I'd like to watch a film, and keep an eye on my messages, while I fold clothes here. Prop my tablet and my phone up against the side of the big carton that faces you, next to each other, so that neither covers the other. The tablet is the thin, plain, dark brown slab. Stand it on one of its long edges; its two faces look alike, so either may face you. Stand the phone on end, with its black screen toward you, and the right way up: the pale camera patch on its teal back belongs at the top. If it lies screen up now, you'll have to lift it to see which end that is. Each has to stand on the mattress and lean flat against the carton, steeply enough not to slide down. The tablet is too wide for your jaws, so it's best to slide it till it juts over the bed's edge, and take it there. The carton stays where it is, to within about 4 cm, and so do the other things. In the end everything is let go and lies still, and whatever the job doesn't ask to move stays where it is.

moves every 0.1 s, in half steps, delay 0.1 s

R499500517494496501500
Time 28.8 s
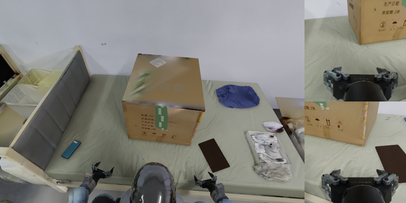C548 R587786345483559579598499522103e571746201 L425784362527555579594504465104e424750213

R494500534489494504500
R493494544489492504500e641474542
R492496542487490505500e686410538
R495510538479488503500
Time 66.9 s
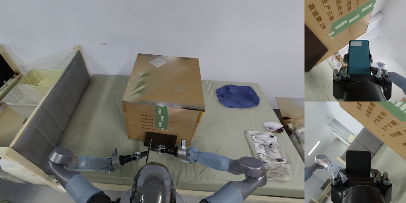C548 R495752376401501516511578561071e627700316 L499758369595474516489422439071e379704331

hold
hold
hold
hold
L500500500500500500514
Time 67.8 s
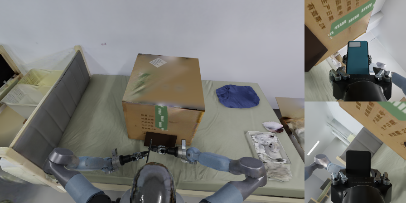C548 R495753376401501516511578561071e627701316 L499757369595474515488422439084e379704331

R497496499
R497496499
R497496499 L498502501500500500516
L496502500500500500516
L472510496500500500514
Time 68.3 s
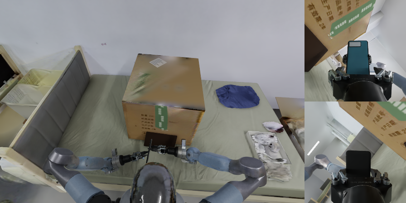C548 R495753376401501516511578561071e627701316 L499757369595474515488422439093e379704331

L448516491500500500505
L426526488
L416528485
L423528488
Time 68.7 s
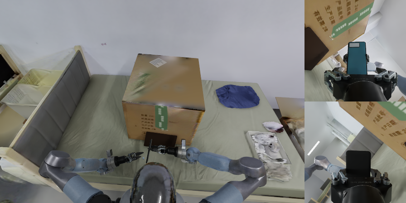C548 R495753376401501516511578561071e627701316 L488759367595473515487422439102e376704327

L435526488
L464516491
L488510496
L500504496
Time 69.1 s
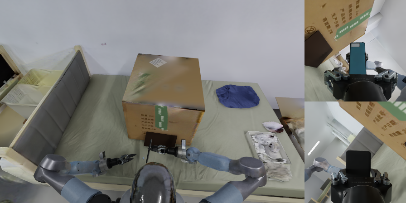C548 R495753376401501516511578561071e627700316 L478763366595474516489422439102e373704322

L501502495
L502502496
L502504496
L501502497
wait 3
R517508509500508488490
R533518516502514476490
R555528523504520463490
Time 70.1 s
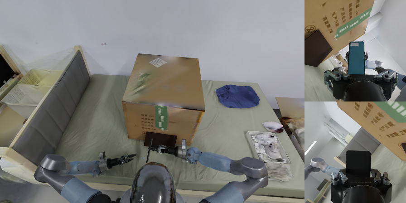C548 R497754378402507520518577561071e629699314 L478763366595474515488422439102e373704322

R567534527503524454490
R578534530505530450490
R579530527508532451490
R583528525510534454490
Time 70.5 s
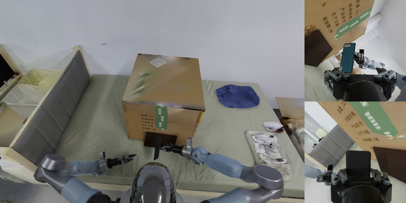C548 R512762385416537540554563556071e635692301 L478763365595474515488422439102e373704322

R587524525511536456490
R592522522513538460490
R593518519515540463490
R594520521516542465490
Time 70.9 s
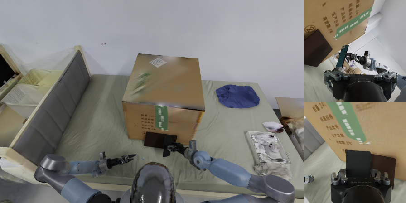C548 R532767392445554564584536541071e638690291 L478763366595474515488422439102e373704322

R597522522517542466490
R597534522520542472490
R597544522524542474490
R596556520524542478490
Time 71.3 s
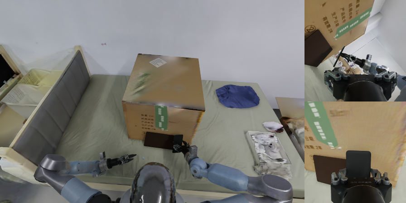C548 R553770398482550585598511515071e637692294 L478763366595474515488422439102e373704322

R595560523526542485490
R577560524519532489490
R557560522513522490490
R534550526508512493490
